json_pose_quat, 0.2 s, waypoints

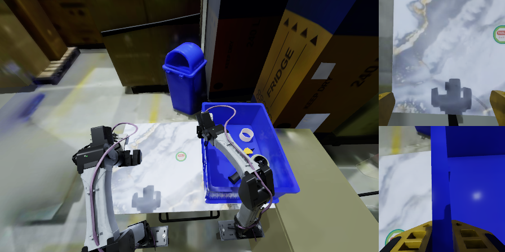R 456 -102 208, 66 -4 -75, -9 -100 -2, 14. L 271 277 293, 43 1 -90, 1 -100 0, 94. Camera -47 16 889, 62 -4 -78, -7 -100 -1
{"right": {"position": [0.456, -0.102, 0.208], "rotation": [0.005, 0.936, -0.044, 0.350], "gripper": 0.014}, "left": {"position": [0.271, 0.277, 0.293], "rotation": [0.003, -0.975, -0.007, -0.221], "gripper": 0.094}}

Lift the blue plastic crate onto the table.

{"right": {"position": [0.462, -0.045, 0.219], "rotation": [-0.020, 0.931, -0.039, 0.362], "gripper": 0.000}}
